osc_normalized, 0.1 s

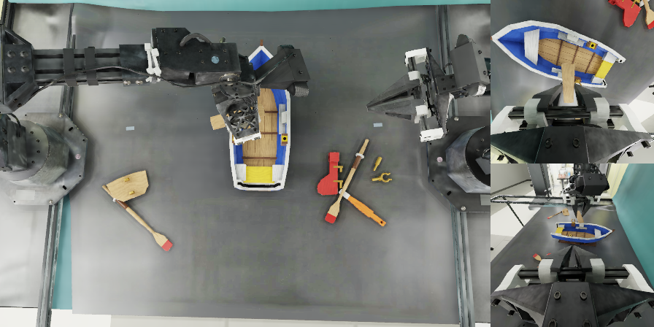R 72 -212 175, -13 93 -34, 99 14 2, 2. L 70 31 125, -4 -3 -100, -95 -30 4, 25. Camera -149 -8 816, 18 3 -98, 2 -100 -3

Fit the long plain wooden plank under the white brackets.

[0.000, 0.000, 0.000, 0.000, 0.000, 0.000, 0.93, 0.021, -0.017, -0.010, -0.001, -0.003, -0.035, 1.00]
